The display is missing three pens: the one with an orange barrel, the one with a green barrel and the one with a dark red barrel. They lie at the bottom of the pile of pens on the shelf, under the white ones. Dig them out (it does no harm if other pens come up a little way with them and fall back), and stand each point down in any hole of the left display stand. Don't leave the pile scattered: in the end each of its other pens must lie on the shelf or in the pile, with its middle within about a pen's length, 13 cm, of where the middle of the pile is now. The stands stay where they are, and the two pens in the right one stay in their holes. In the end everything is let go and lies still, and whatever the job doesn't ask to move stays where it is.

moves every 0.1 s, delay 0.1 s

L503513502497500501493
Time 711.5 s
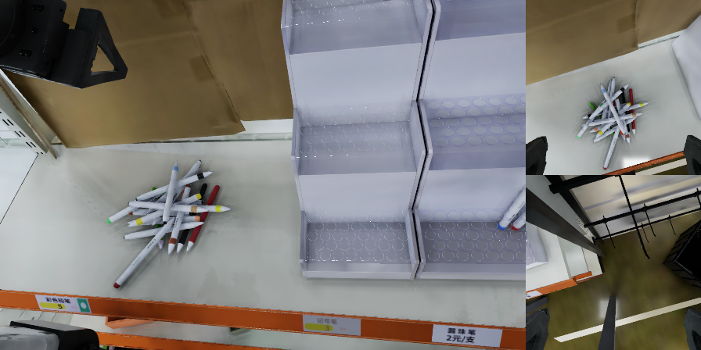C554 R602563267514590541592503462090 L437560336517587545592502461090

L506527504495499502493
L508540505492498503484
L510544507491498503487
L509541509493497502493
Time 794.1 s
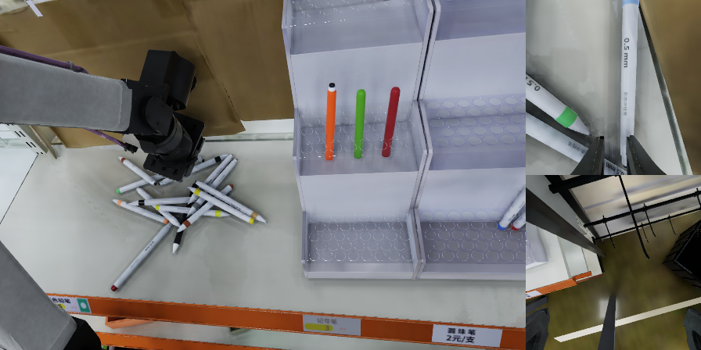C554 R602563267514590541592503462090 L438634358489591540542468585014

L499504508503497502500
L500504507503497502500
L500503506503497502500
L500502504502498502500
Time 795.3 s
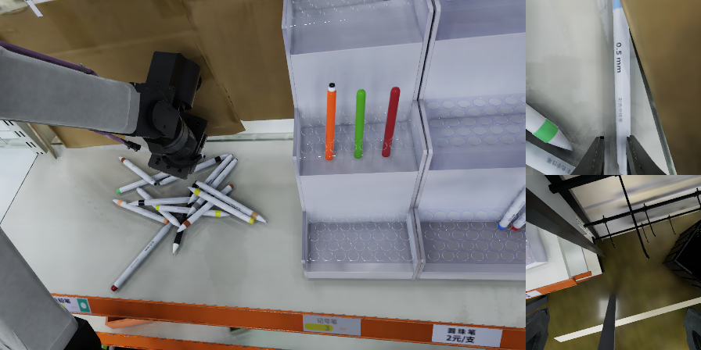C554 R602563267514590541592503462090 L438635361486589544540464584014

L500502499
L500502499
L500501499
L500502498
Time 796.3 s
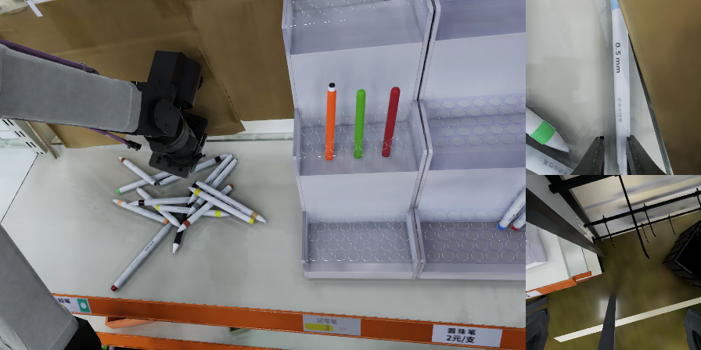C554 R602563267514590541592503462090 L438635361485588544539464585014

L505500502502498502500
L504502501
L503504500
L503504500
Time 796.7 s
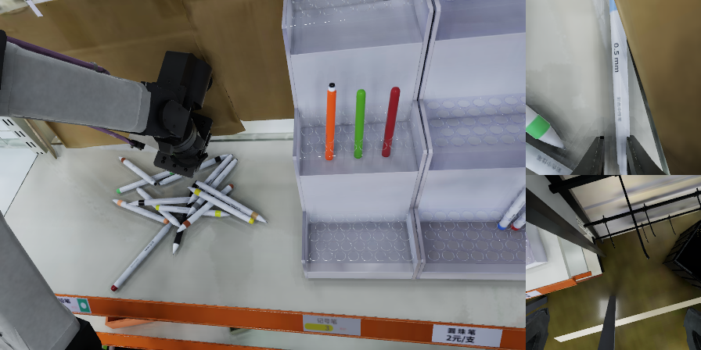C554 R602563267514590541592503462090 L439635362481587545539464585014

L503504500
L503504499
L502504499
L503503499
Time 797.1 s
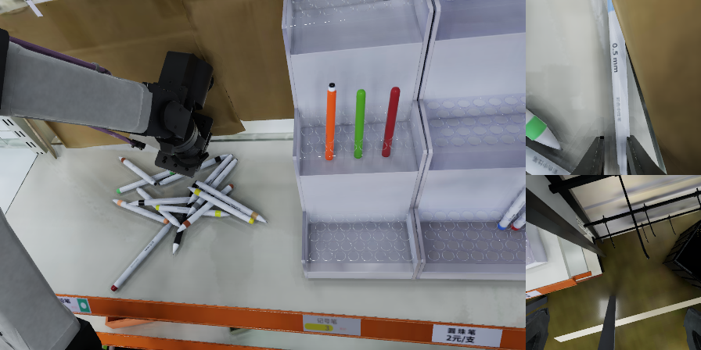C554 R602563267514590541592503462090 L439635362480586546538463585014

L503504498
L502503498
L502503498
L502503497
L502503498
L501503497
L501503498
L501503497
L500503495498502500500
L499503492498503499500
L497504487496505499500
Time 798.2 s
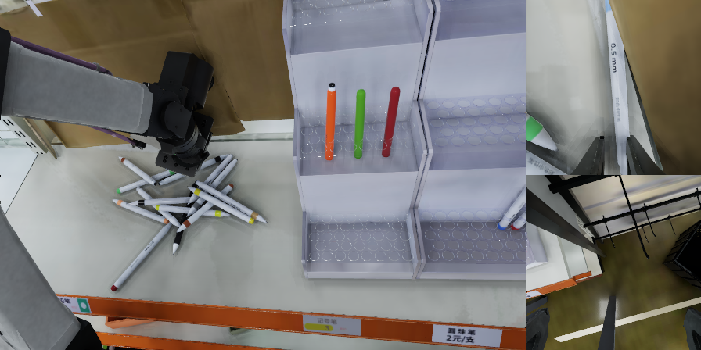C554 R602563267514590541592503462090 L439635363480586547538463585014

L495504482495507498500
L494504478493509498500
L493504474491510498500
L492504472490510499500
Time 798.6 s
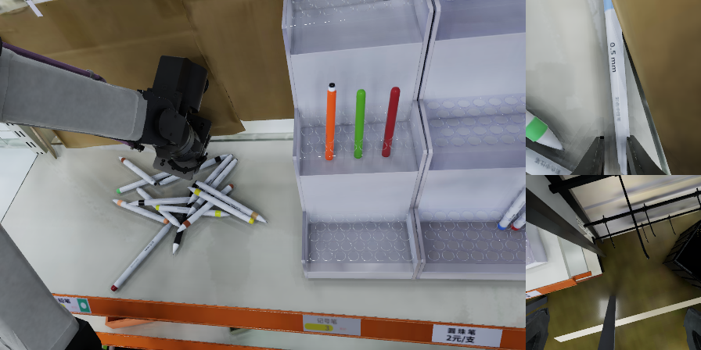C554 R602563267514590541592503462090 L439635361485586549541461582014

L490504471490510500500
L489504469489511500500
L489504469489510501500
L490504473490508501500
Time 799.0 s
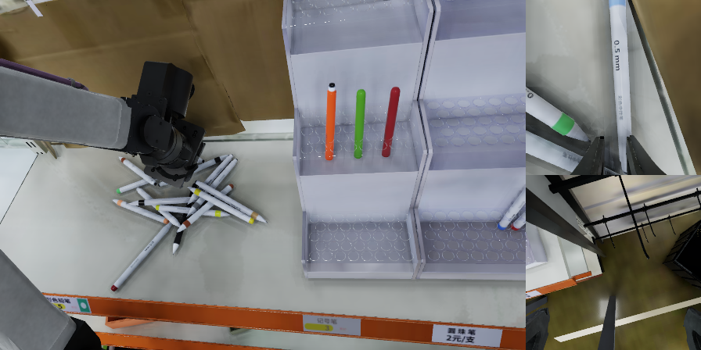C554 R602563267514590541592503462090 L437635357491588547546462580014

L490504474491507502500
L490505474491507502500
L489504473490507502500
L490504476491505502500
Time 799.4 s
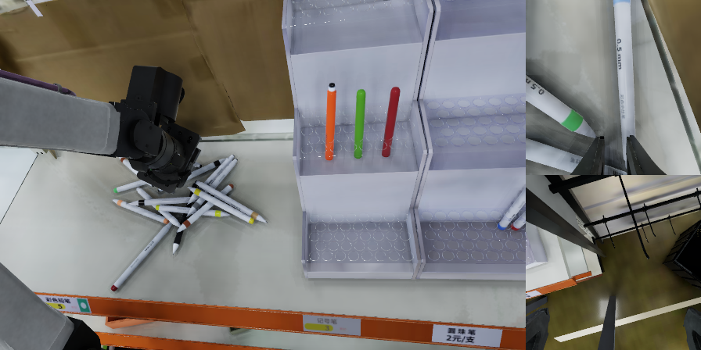C554 R602563267514590541592503462090 L436635354495589544551464578014

L490502478492505502500
L490502476492505502500
L489502476492505502500
L490502478493503502500
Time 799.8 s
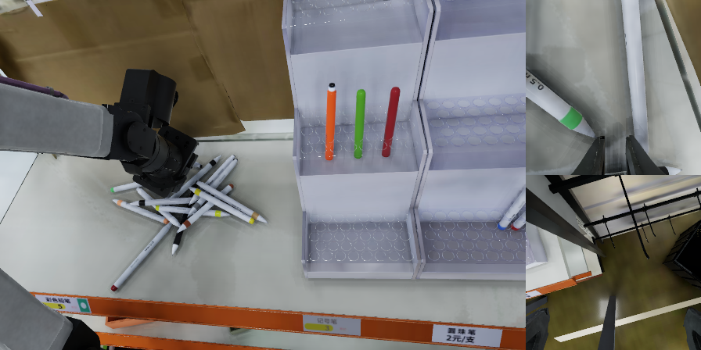C554 R602563267514590541592503462090 L436636352498591542554465577013

L491502481493502503500
L491502483494501503500
L491502483494501503500
L491502483494501503500
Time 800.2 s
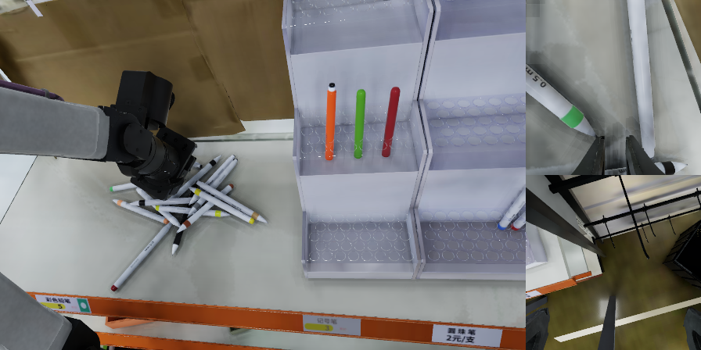C554 R602563267514590541592503462090 L436636351499591542555466576013

L491502483494501503500
L492502485495500503500
L494502490496500502500
L496502494497500502500
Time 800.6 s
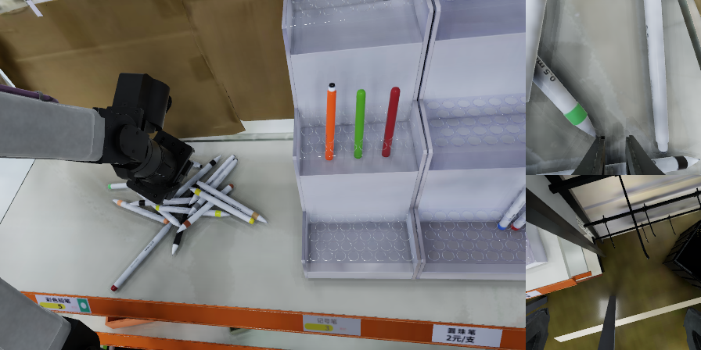C554 R602563267514590541592503462090 L435636348498592539556469577013

L497502496
L497502496
L497502497
L497501497
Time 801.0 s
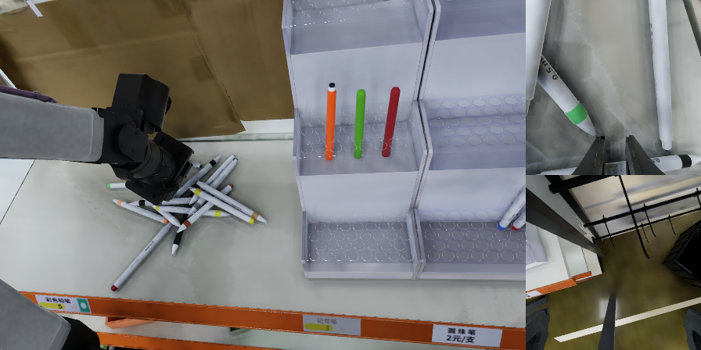C554 R602563267514590541592503462090 L434636348498592538557470577013

L497502497
L498502498
L498502498
L498501498
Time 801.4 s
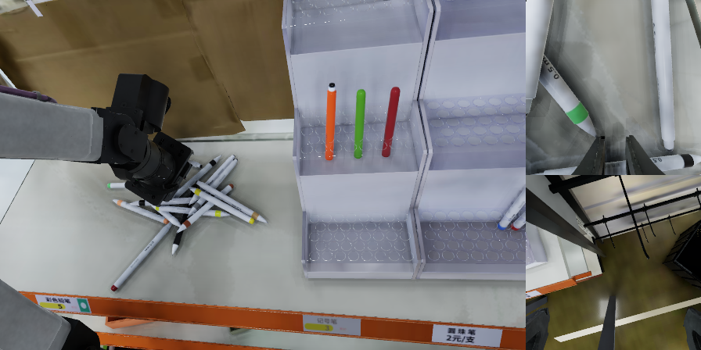C554 R602563267514590541592503462090 L434636347498593537557470577013

L498501498
L498501498
L498502499
L498501499
L498501499
L498501499
L498501499
L498501499
L498497499
L498492499
L500486502500499501500
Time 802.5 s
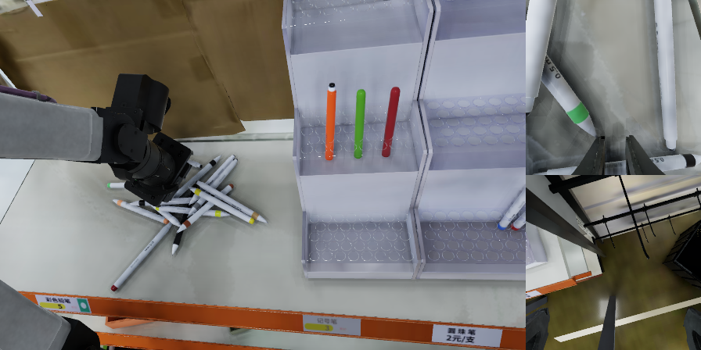C554 R602563267514590541592503462090 L434636347497593536557472577013

L502481507502498500500
L507480518504495501500
L512480530507493501500
L517480542511490501500
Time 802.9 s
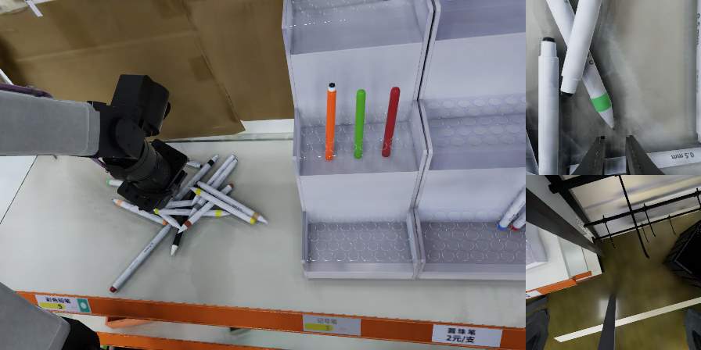C554 R602563267514590541592503462090 L432635342492596526556483581013

L520481549514489500500
L519481549515489500508
L518480549516489499508
L516480543516492498505
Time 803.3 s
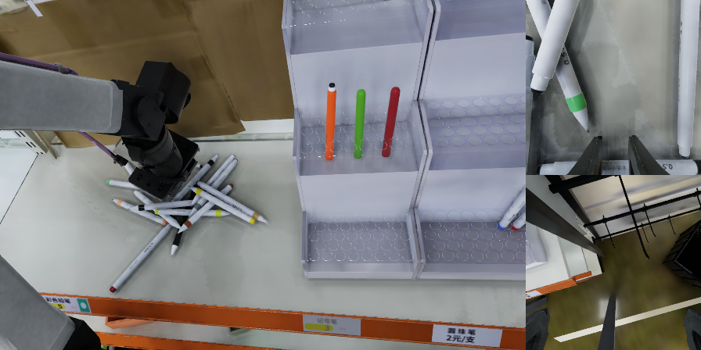C554 R602563267514590541592503462090 L434635346485596523551488585018

L514483538515494497500
L513487534515496496500
L514490534515497495500
L515491535516498495500
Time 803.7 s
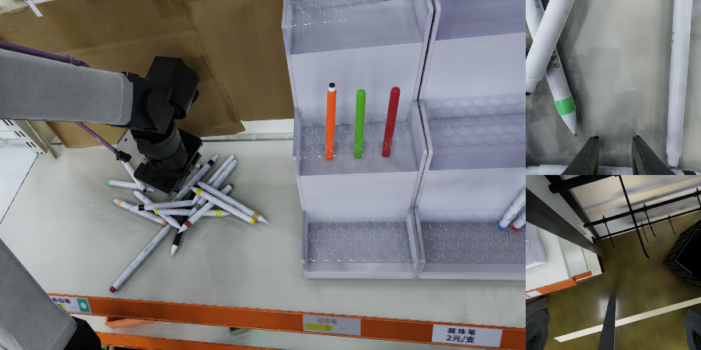C554 R602563267514590541592503462090 L434636348482596522547489587021

L515492535516498495500
L515495535516499495500
L515498534515499494500
L515501534515499494500
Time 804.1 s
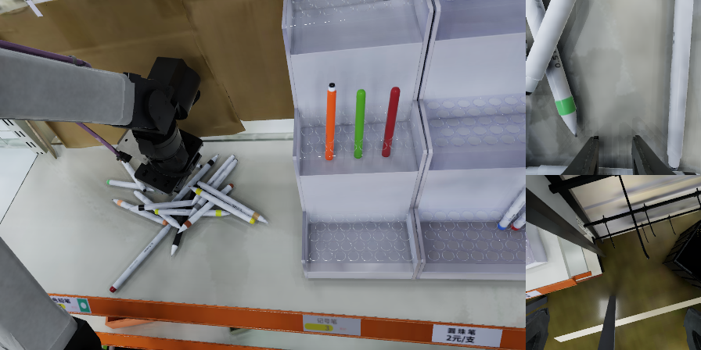C554 R602563267514590541592503462090 L434636348481596522547489588021

L515501533515499494500
L517501533515499493500
L516501532514499493500
L516501531514499493500
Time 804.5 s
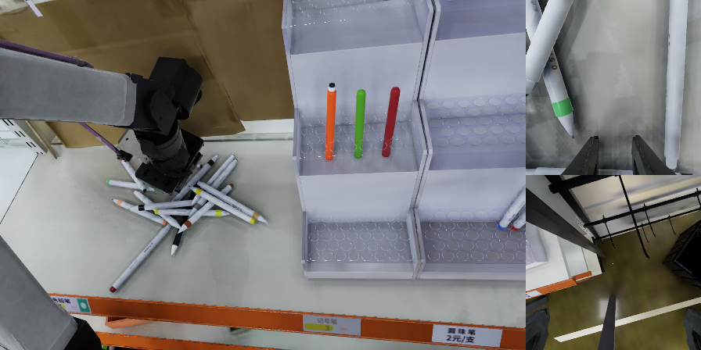C554 R602563267514590541592503462090 L434636348480595523548489587021

L517501531514499493500
L517501531513499493500
L516501530513499493500
L516501530513499492500
L517501530513499492500
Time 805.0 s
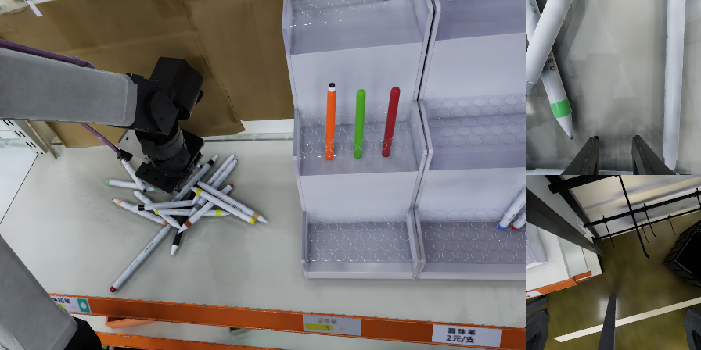C554 R602563267514590541592503462090 L434636348479595524548489587021

L517501530513499492500
L517501530513499492500
L517501530513499492500
L517501530513499492500
L500500500500500500500
hold
L501500502
L502500504
L503500506
L503500506503500498500
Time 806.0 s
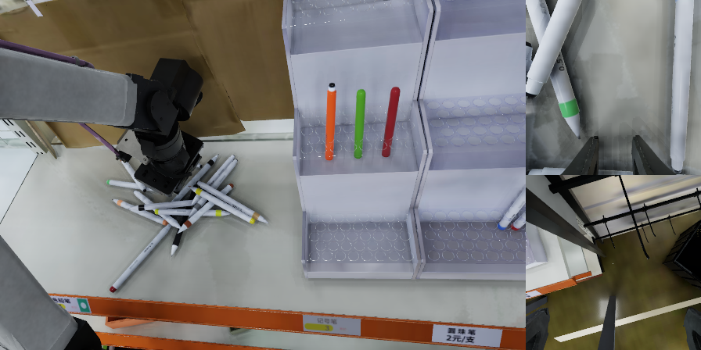C554 R602563267514590541592503462090 L434636347478595522548491587021

L503500506503500498500
L504497507503500498500
L504494509503500498500
L505490510503500498500
L505487512503500498500
L506482514504500497500
L507478519507500496500
L510474525511500495500
L512471529514500494500
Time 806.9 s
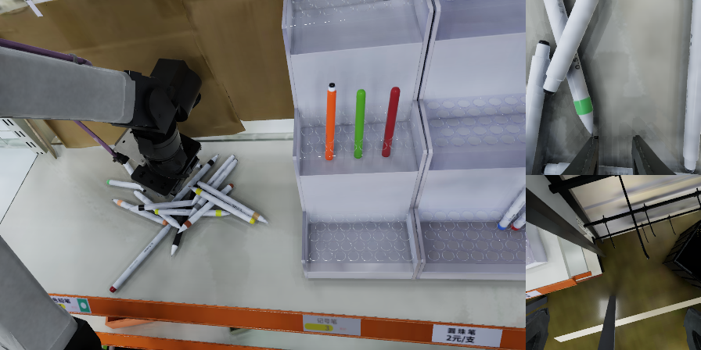C554 R602563267514590541592503462090 L433635345477596518547495588021

L515471533516500493500
L517472537518500492500
L517474537518500492500
L518475538518500492500
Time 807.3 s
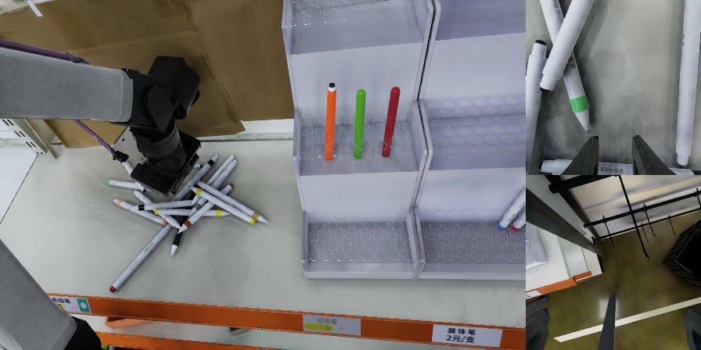C554 R602563267514590541592503462090 L433635346479596520547492588021

L518476537518500492500
L519477537518499492500
L518477535518499492500
L517480534516499493500
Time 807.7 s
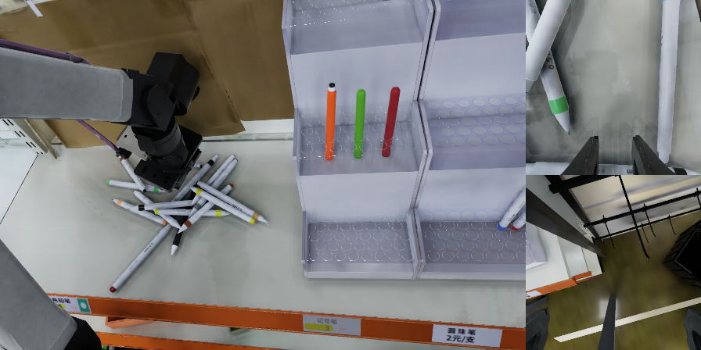C554 R602563267514590541592503462090 L435634349481595524547487587021

L515482533515499494500
L514483530514499494500
L514484529513499494500
L513484527512499495500
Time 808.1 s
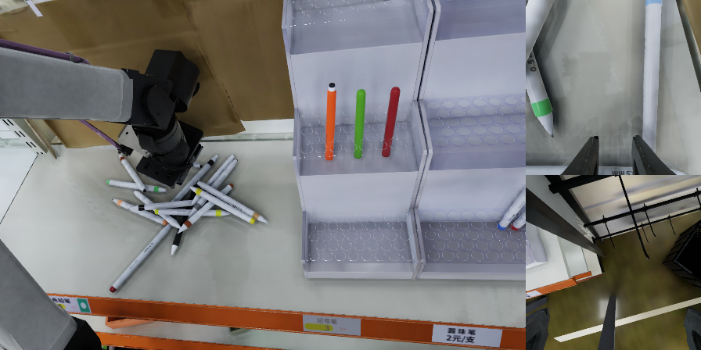C554 R602563267514590541592503462090 L435634351483595527546483587021

L513484525511500495500
L513484525511500495500
L513484525511499495500
L511484523511499496500
L508487518509499497500
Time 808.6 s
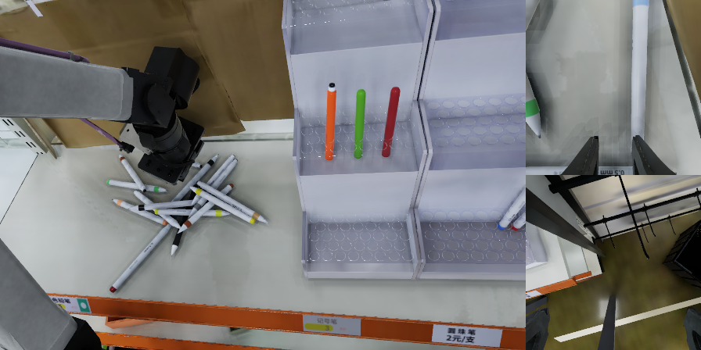C554 R602563267514590541592503462090 L437633354484594531545479587021

L506492510505500498500
L503494505
L501495503
L501497501
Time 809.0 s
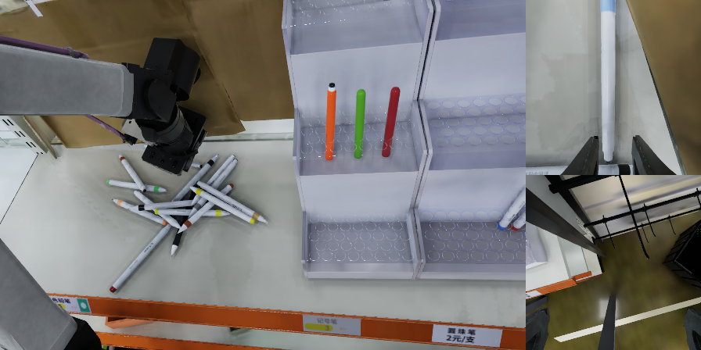C554 R602563267514590541592503462090 L438631357486592535544474586021

L500498499
L500498499
L500498499
hold
hold
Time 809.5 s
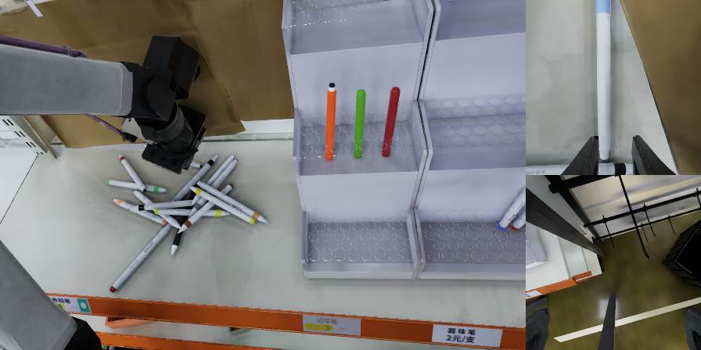C554 R602563267514590541592503462090 L438630358486592536544473585021

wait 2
L500502497
L500504495
L500506494499499501500
L500509492
L499511492
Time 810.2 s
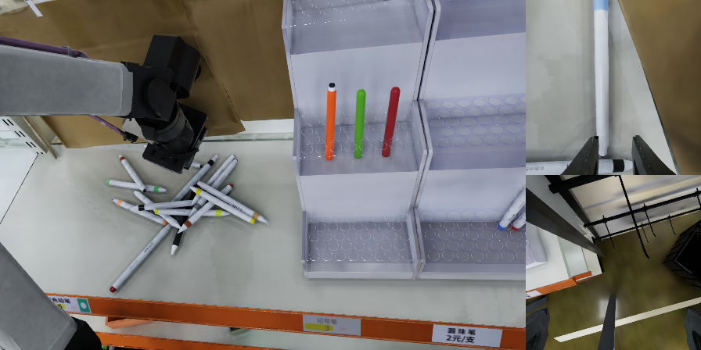C554 R602563267514590541592503462090 L439630358487592537545473585021

L497513493498498502500
L496513495
L496514496
L495516496
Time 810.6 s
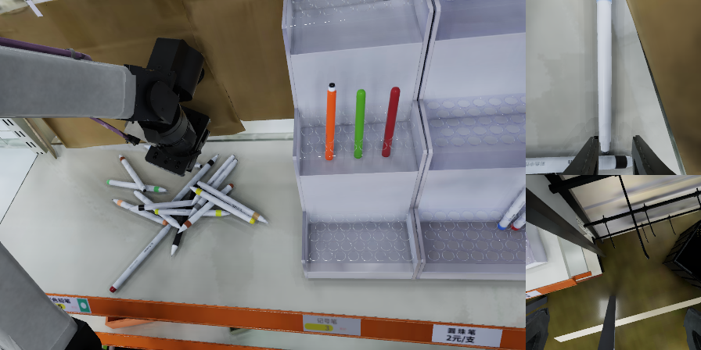C554 R602563267514590541592503462090 L440631357487592537544472585021

L495518495498499502500
L495520495498499502500
L495521495497499503500
L495519495497499503500
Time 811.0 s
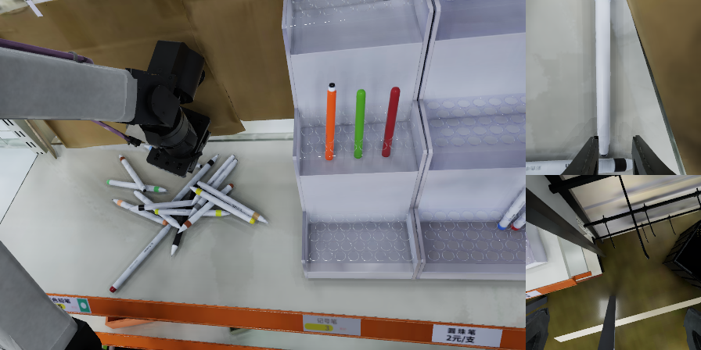C554 R602563267514590541592503462090 L440632357488592538544471585021

L495516495497499503500
L495513495498499502500
L495513495498499502500
L494513494497499503500
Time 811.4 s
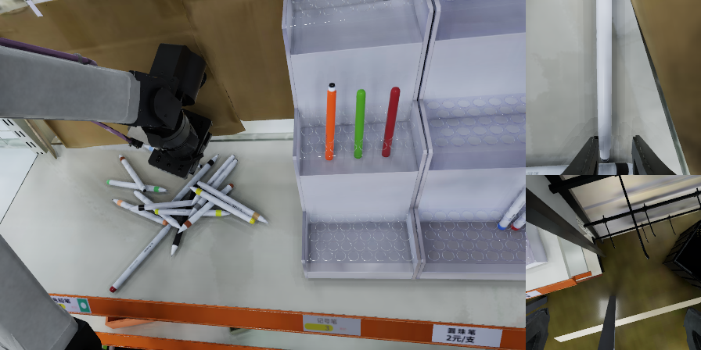C554 R602563267514590541592503462090 L440633357487592537544471585021

L495512495497499503500
L496508497
L497503498
L497503498
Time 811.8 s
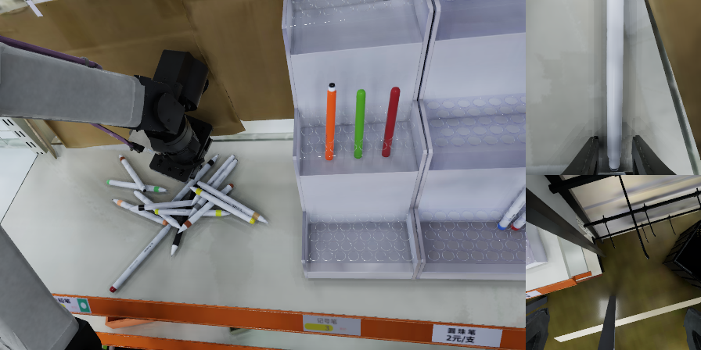C554 R602563267514590541592503462090 L439635357486592536544473586021

L498503497
L498503497
L498503497
L499503497
L499503497
L499503498
L499503498
L500502498
L501502498
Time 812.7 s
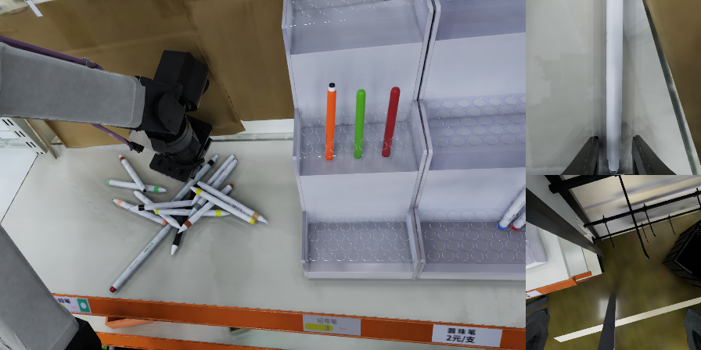C554 R602563267514590541592503462090 L439635357485592537544473586021

L500502498
L500502498
L500502498
L501502498
L500502498
L500502498
L500502498499500499485
L501502498499500499485
L502501499500500499494
L502500500
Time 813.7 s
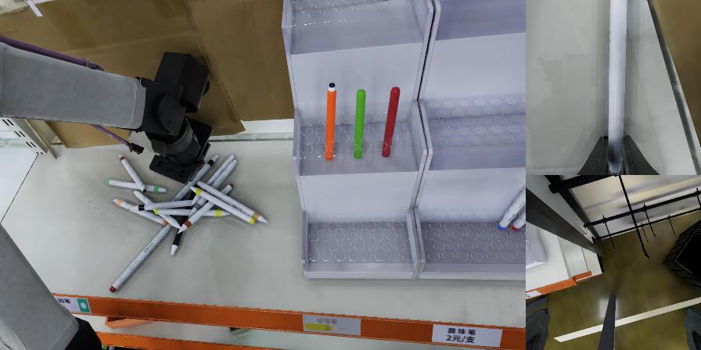C554 R602563267514590541592503462090 L439636356484592536544474586009

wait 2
L501498498
L499496495
L497496491500498499500
L494496487500496499500
L494496486499496499500
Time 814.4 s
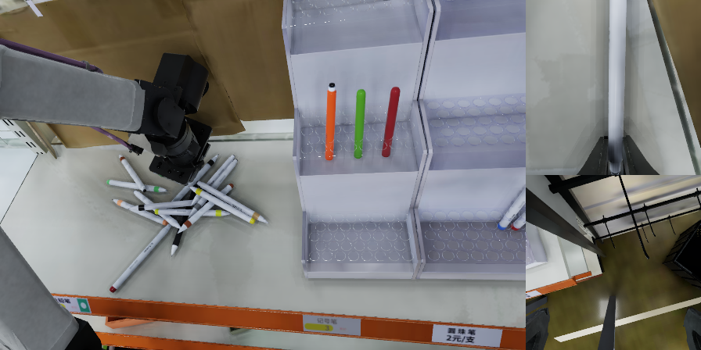C554 R602563267514590541592503462090 L439636356485591537543472586009

L493496484498496500500
L493496484497496500500
L492496483497495500500
L492497483497495501500
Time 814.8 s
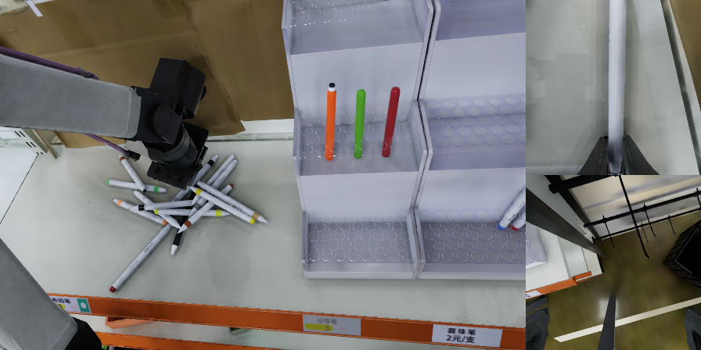C554 R602563267514590541592503462090 L438636354484591538540471587009

L492498483497496501500
L492499483497497501500
L492499483496498501500
L493499485496499501500
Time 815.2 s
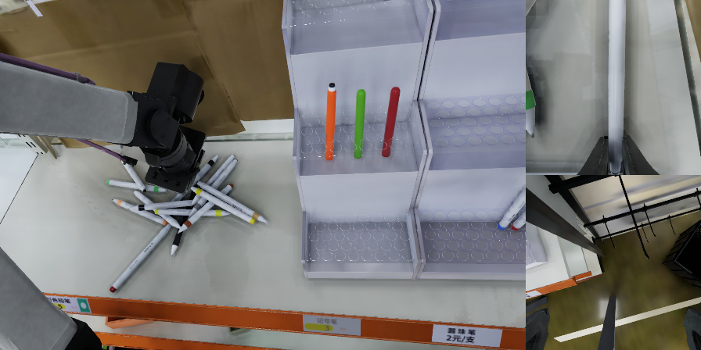C554 R602563267514590541592503462090 L437636352484591538537470588009

L494499487496499501500
L494499487496499501500
L494499487495499501500
L494499487495500501500
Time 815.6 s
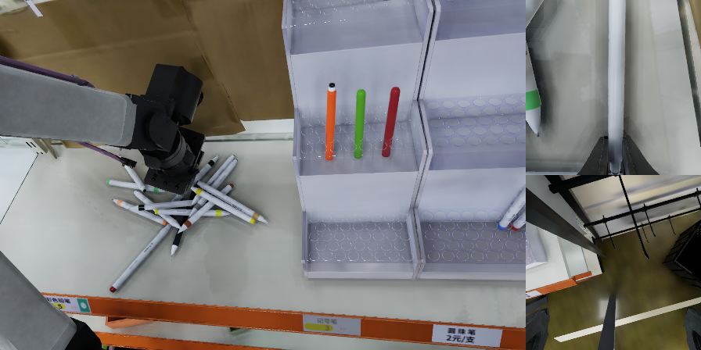C554 R602563267514590541592503462090 L437636352484591538537469588009

L495499489495500501500
L495499490496500501500
L496499492497500501500
L498499495
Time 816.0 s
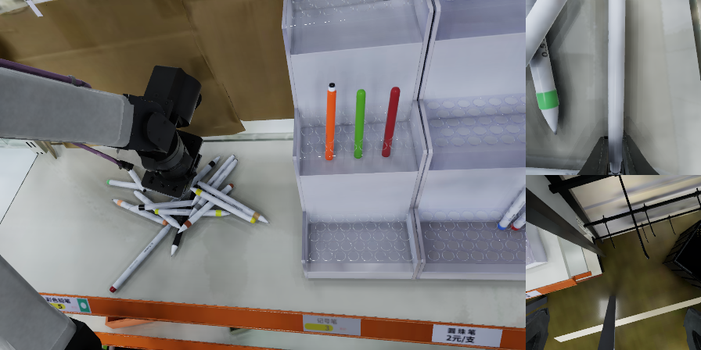C554 R602563267514590541592503462090 L436636349482592536536472589009

hold
hold
hold
L501499501
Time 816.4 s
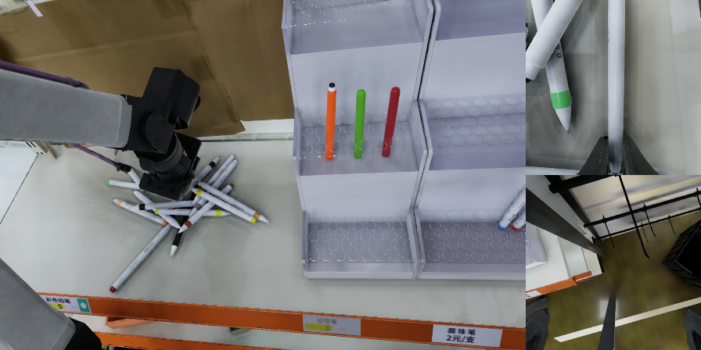C554 R602563267514590541592503462090 L435636348482592534536474589008

L501499502
L501499502
L501499502
L501499502
L501499502
L501499502
L501499502500500499509
L501499502500500499509
L501499502500500500507
hold
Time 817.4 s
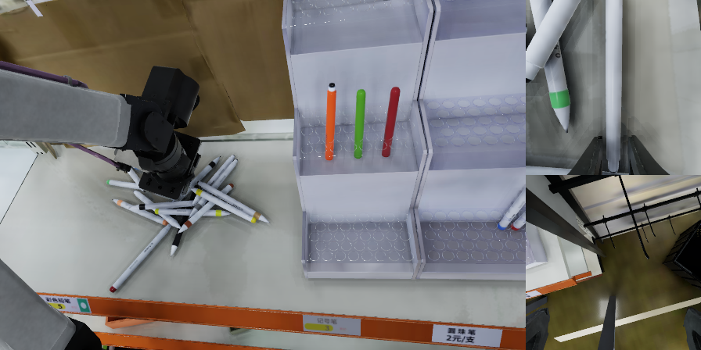C554 R602563267514590541592503462090 L435635349482592535536473589016

hold
hold
L501495501
L501490502
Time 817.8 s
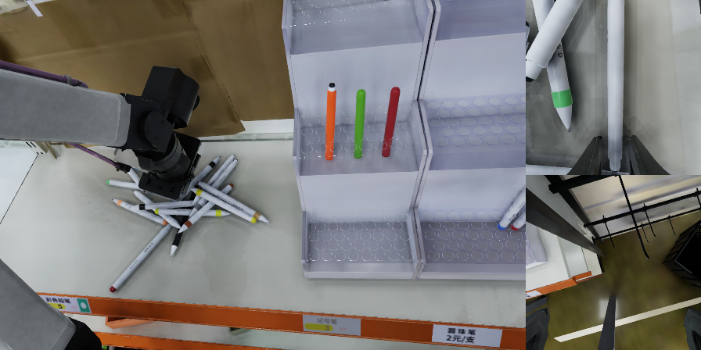C554 R602563267514590541592503462090 L435635348482592534536474590017

L501483503
L502476505503500499500
L502466509505501499500
L503458514507502498500
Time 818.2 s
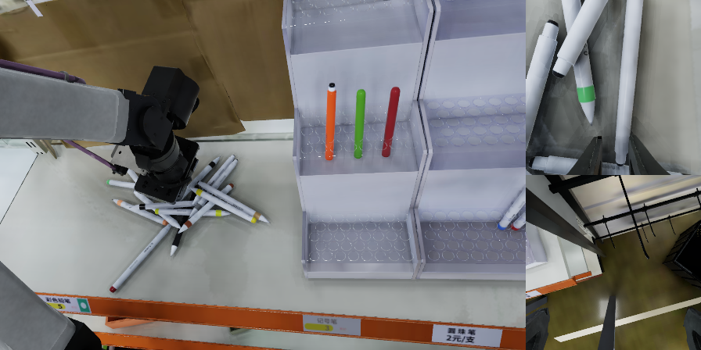C554 R602563267514590541592503462090 L434634345481594528537481591017

L497462516505506498500
L491471514501510498500
L485482510497515498500
L484486509494519498500
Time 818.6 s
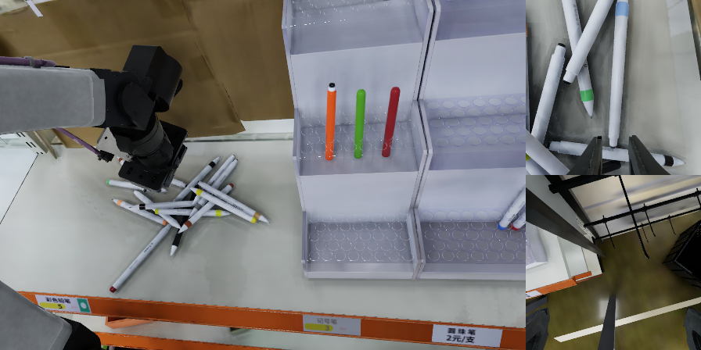C554 R602563267514590541592503462090 L431627345483595525540483590017

L483487510493523497500
L482488512493526497500
L482491511492527498500
L484495509492525498500
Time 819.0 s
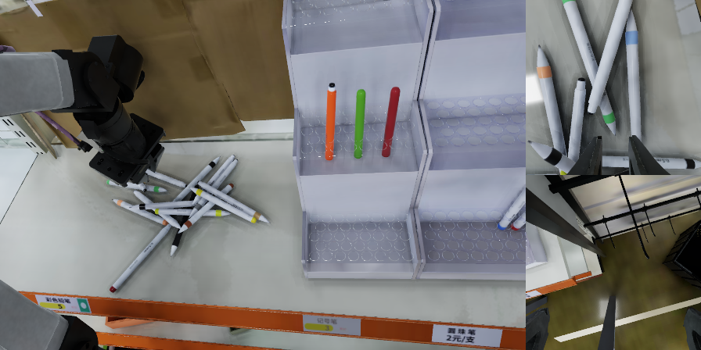C554 R602563267514590541592503462090 L423625345490598516554493584017

L488495509495522498500
L490494509497519499500
L492494510499516499500
L493494513500514500500
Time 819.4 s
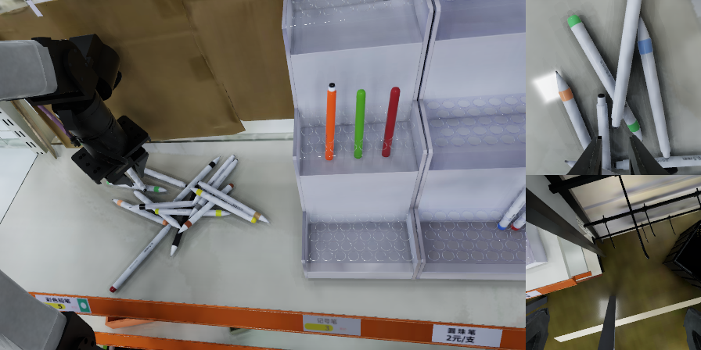C554 R602563267514590541592503462090 L419625343494600505569500572017

L494494514501511500500
L495497514503508500507
L496499514504506500507
L496501515505505500500
